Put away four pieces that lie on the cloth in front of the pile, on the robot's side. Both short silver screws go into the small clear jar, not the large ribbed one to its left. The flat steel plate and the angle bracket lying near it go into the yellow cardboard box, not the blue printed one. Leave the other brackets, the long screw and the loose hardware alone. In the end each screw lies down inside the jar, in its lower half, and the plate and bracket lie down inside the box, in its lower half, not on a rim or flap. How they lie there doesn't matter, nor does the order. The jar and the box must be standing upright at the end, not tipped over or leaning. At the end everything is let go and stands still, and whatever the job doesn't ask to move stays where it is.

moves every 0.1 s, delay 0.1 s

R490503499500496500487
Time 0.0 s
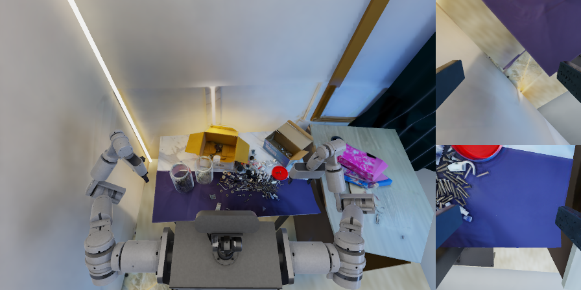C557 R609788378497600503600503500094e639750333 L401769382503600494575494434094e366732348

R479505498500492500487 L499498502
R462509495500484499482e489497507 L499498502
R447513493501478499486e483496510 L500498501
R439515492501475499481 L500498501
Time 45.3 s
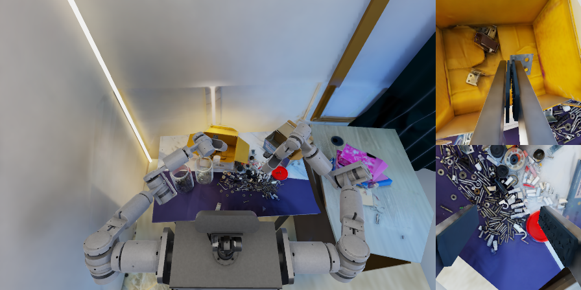C557 R564771395486597521566493575060e628724350 L502786433530588537592483465002e429727357

L505535505
L505534504
L505530503
L504526503
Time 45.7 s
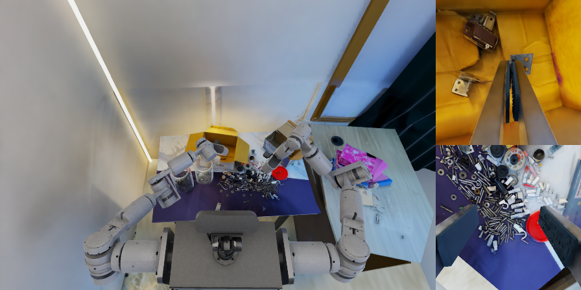C557 R564771395486597521566493575060e628724350 L504801435530588537592483465002e434730355

L503520503
L503514502
L502507501501500500516e502502499
L501500501501500500516e499507498
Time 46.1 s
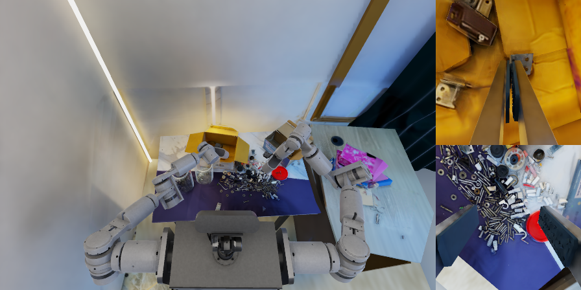C557 R564771395486597521566493575060e628724350 L505810436530588537592483465005e438728354

L500500500500500500509
hold
hold
hold
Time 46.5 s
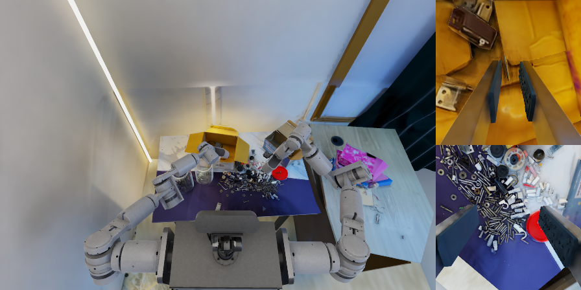C557 R564771395486597521566493575060e628724350 L506809437530588538592484465017e438729354

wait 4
L498491498
L497481497
L494469496
L493458494
L492453494
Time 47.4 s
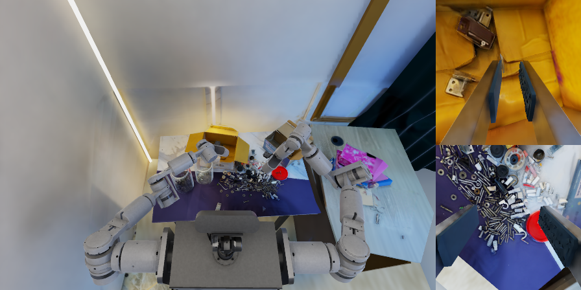C557 R564771395486597521566493575060e628724350 L505799434530588537592483465017e432729355

L492451494e489493505
L496462488499500501500e497496502
L500474483498500502500
L506489468496499504511
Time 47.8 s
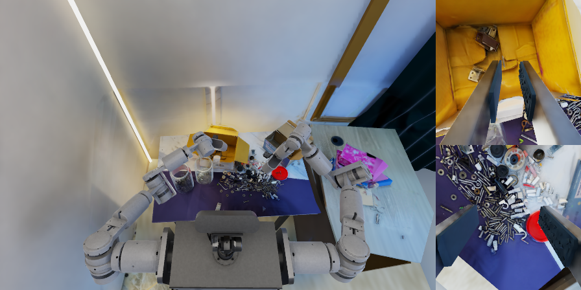C557 R564771395486597521566493575060e628724350 L502781430529589536593484465017e429727357

L512501453494499507511
L512511444493500508515
L510518439492499508510
L504523439491499507500
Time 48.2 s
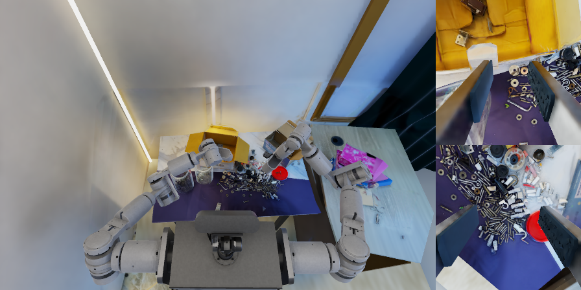C557 R564771395486597521566493575060e628724350 L506782409519594528594491469037e434728355

L500525439492500506500
L495528441492500506500
L492529442491499505500
L490531442491499504500e504538477
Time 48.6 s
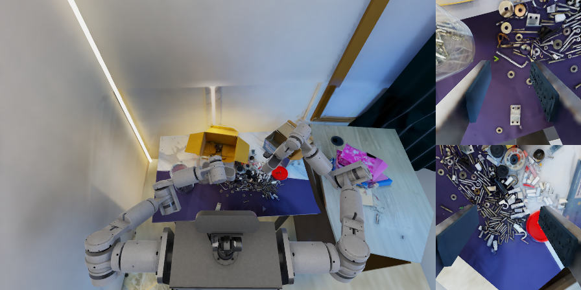C557 R564771395486597521566493575060e628724350 L504793383509598517596496471039e437739349

L489532442491500504500e504540473
L491531445492499504500
L491530450492500504500
L493522464494500503500
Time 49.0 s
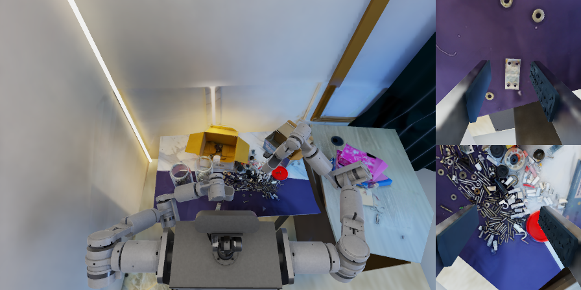C557 R564771395486597521566493575060e628724350 L500806359503600504596498472039e438753340

L496514477496500503500e506516482
L498507490
L500501497
hold
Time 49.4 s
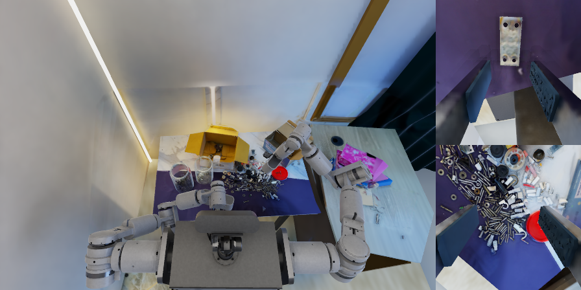C557 R564771395486597521566493575060e628724350 L498812349500600498596500472039e439759334

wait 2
L500501503501500499500
L500503506501501498500
L501504507
L501503507500501499500
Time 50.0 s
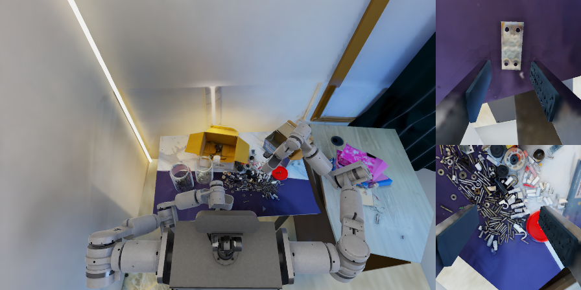C557 R564771395486597521566493575060e628724350 L498812351501600499596499471039e439759334

L502503505e503503495
L502505505500501500500e506503494
L503506502499501501500
L502506502499501502500
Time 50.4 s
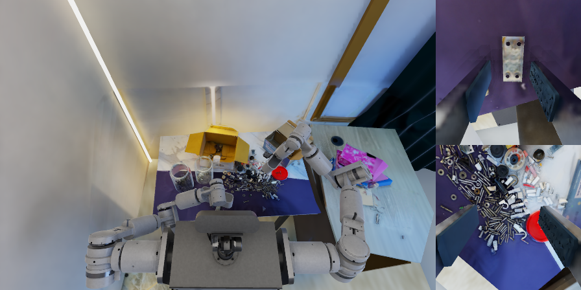C557 R564771395486597521566493575060e628724350 L499814354501600500595499469039e439759334

L501505501
L501504500
L501503500
L500502500
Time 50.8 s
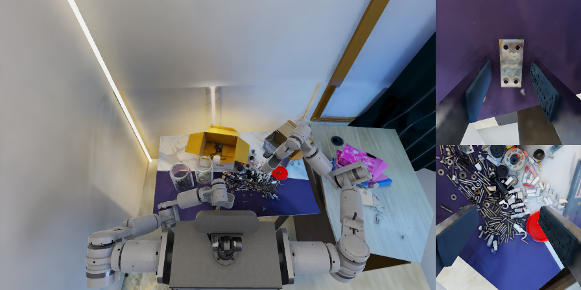C557 R564771395486597521566493575060e628724350 L500816354500600499595500469039e440758334

L500502500
L500502500
L500502500
L500502500
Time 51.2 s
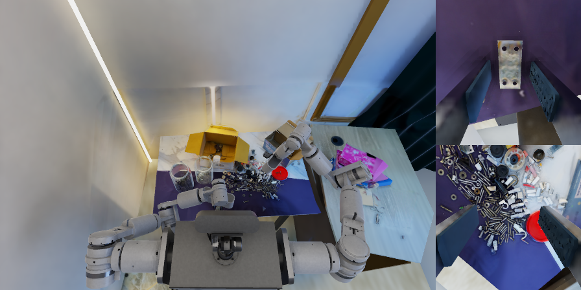C557 R564771395486597521566493575060e628724350 L500816354500600499595499469039e440758334

L500502500
L500502500
L500502500
L500502500
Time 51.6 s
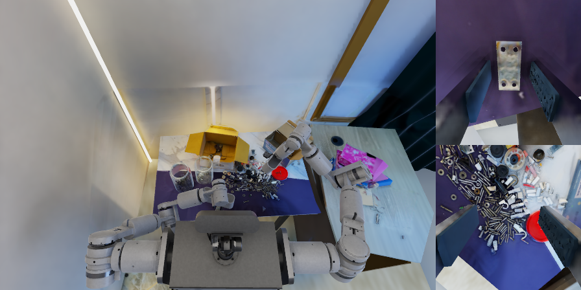C557 R564771395486597521566493575060e628724350 L500817354500600499595499469039e440759334

L500502500
L500500500
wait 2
L500499499
L500498499
hold
L499500500500500500495
L500500500500500500495
L500500500500500500492
L500500500500500500492
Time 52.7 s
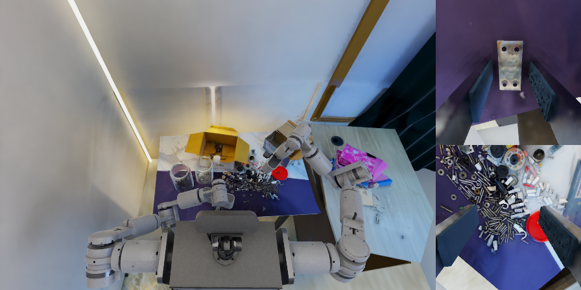C557 R564771395486597521566493575060e628724350 L500817354500600499595500469034e440759334

L500500500500500500492
L500500500500500500492
L500500500500500500492
L500500500500500500492
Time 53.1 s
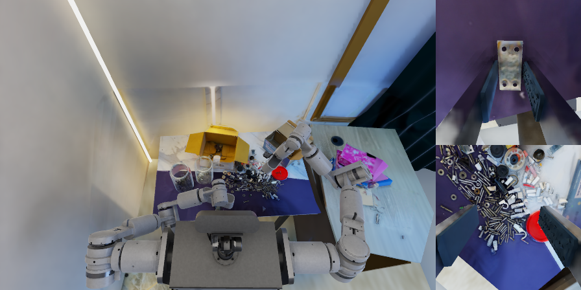C557 R564771395486597521566493575060e628724350 L500817354500600499595500469024e440759334

L500500500500500500492
L500500500500500500495
L500500500500500500495
L500500500500500500506
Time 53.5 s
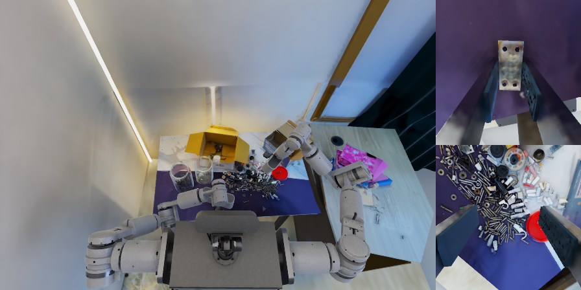C557 R564771395486597521566493575060e628724350 L500817354500600499595500469022e440759334

hold
hold
hold
L500498500
L500496500
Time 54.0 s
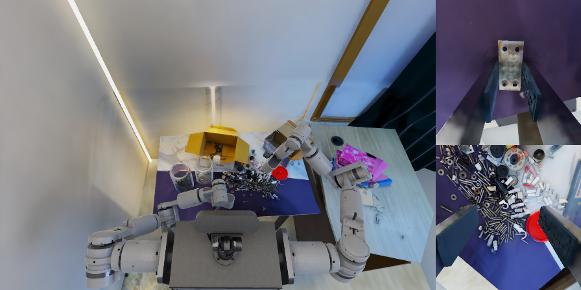C557 R564771394486597521566493575060e628724350 L500817354500600499595500469022e440759334

L500495500
L500494500
L500497500
hold
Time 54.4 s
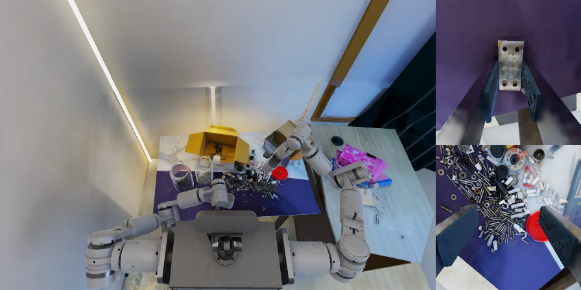C557 R564771394486597521566493575060e628724350 L499816354500600499595500469022e440758335

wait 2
L500492500
L500485501
L501474508501500499500
L502465514502500498500
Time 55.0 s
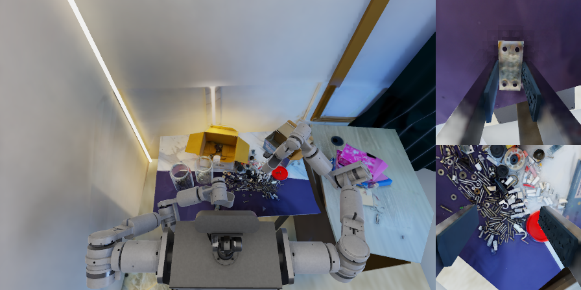C557 R564771394486597521566493575060e628724350 L499811355500600499595500469022e440755337

L503463526504500497500
L503464536506500496500
L504469543507500496500
L504474546507500496500
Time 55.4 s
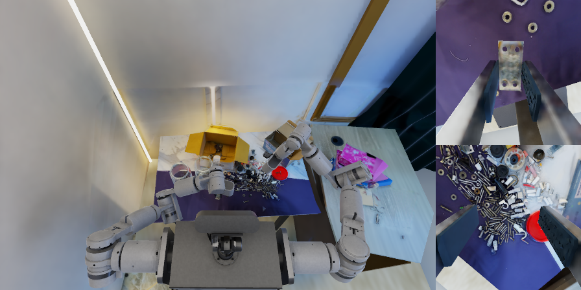C557 R564771394486597521566493575060e628724350 L501795367505600506595497468022e439745345

L504477548507500495500
L504479549508500495500
L502481550508500495500
L501482550508500495500
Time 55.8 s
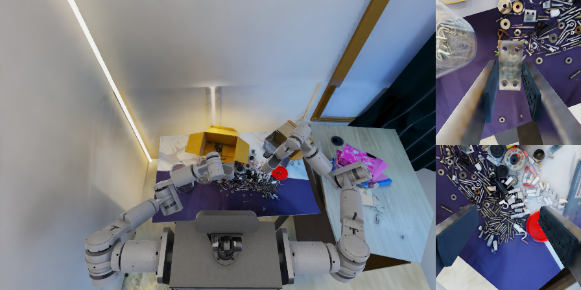C557 R564771394486597521566493575060e628724350 L504786387513598516594493467022e437736351

L499484551508500495500
L498486551508500494500e486482511
L495489551508499494500e485485510
L493490552508500494500
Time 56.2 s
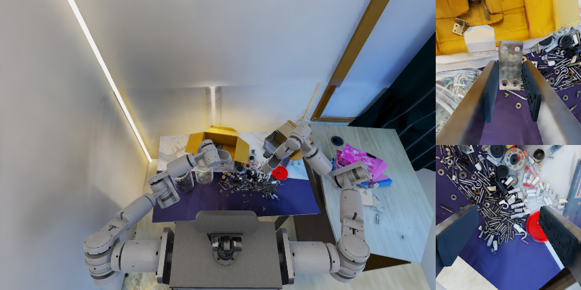C557 R564771394486597521566493575060e628724350 L504780410522594528593489466022e432730355

L494496547507500495500
L494502542506500495500
L497512528504500496500
L499520517
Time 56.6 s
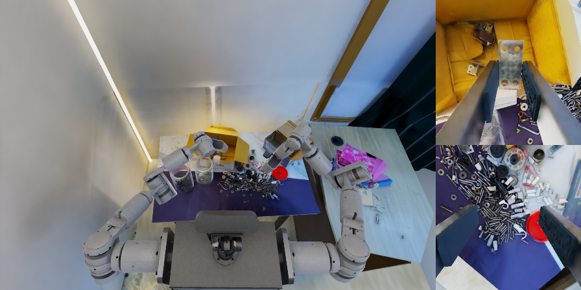C557 R564771394486597521566493575060e628724350 L502779429529588536592485464022e429727357

L504531511
L506539507
L506539505
L505537505
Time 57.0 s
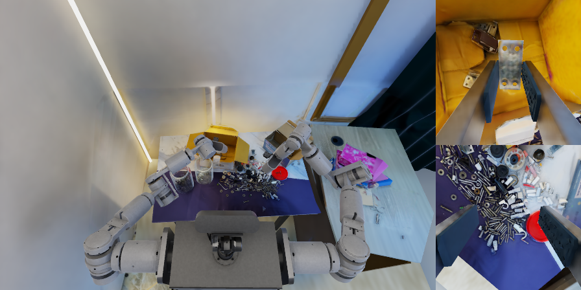C557 R564771394486597521566493575060e628724350 L503793434529588537592484465022e431730356

L505532505
L505527504
L504520502
L503515501
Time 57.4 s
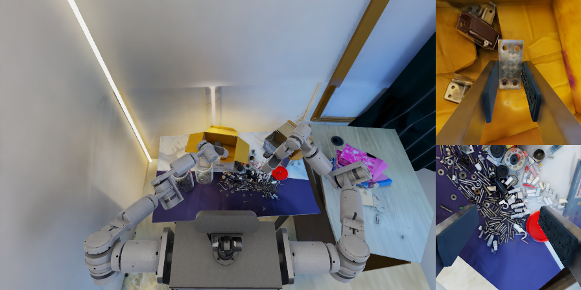C557 R564771394486597521566493575060e628724350 L504807436529588537592484465022e437730353

L502507501501500500514
L500501501500500500511
hold
Le500504499
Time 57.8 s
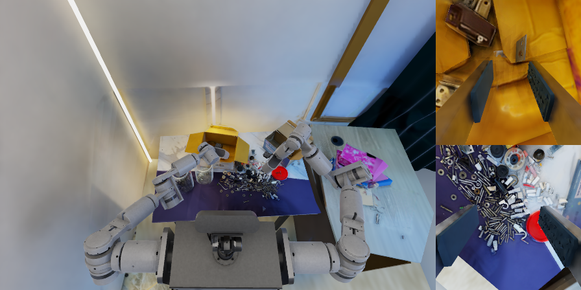C557 R564771394486597521566493575060e628724350 L505810436529588537592484465034e438728354

Le499506498
Le499506498
Le499505498
Le499505498
Le499506498
Le499506498
L498490499
L497480497
L495468495
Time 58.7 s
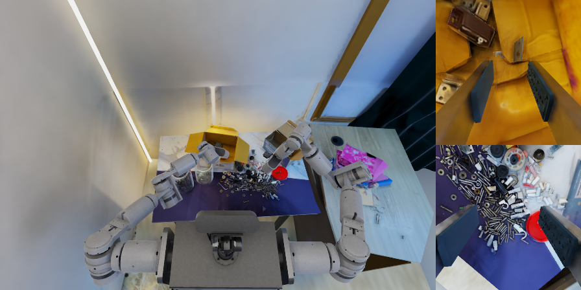C557 R564771394486597521566493575060e628724350 L505807435530588537592484464034e436728354

L493458494e481504505
L492449493e484498505
L491446493
L488443486499500501513
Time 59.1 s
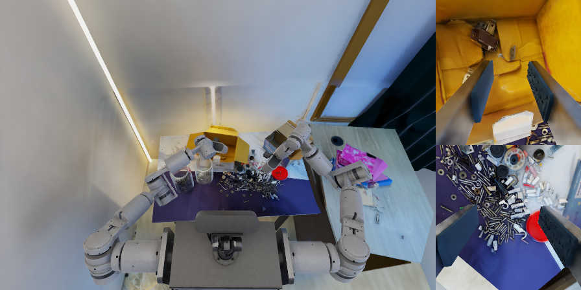C557 R564771394486597521566493575060e628724350 L502788433529588537592484464034e429727357

L485441479497500502513
L483447474495500504519
L482454470494500505514
L486468477496500504506
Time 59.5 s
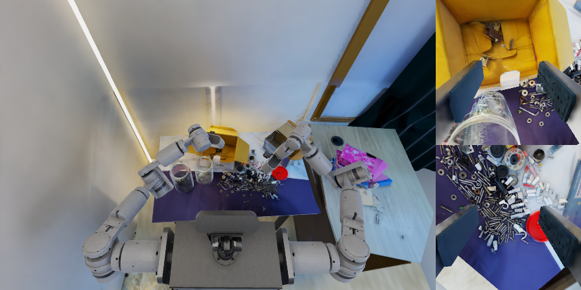C557 R564771394486597521566493575060e628724350 L496764423525591532593487465057e425718360

L491479485497500502500
L496490492
L499498499
hold
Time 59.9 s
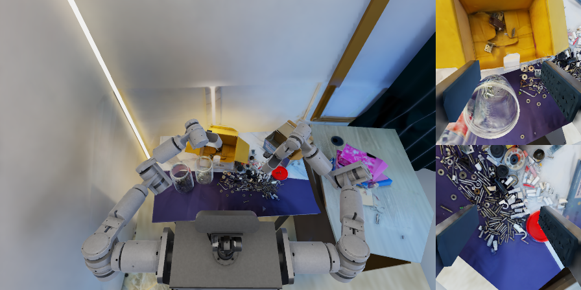C557 R564771394486597521566493575060e628724350 L492756417522593528593488466060e424713361

hold
hold
hold
hold
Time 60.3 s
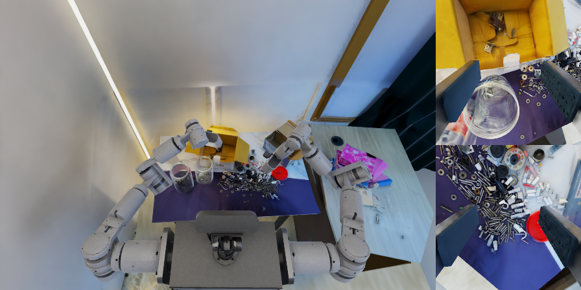C557 R564771394486597521566493575060e628724350 L492756417522593528593488466060e424713361

hold
hold
hold
hold
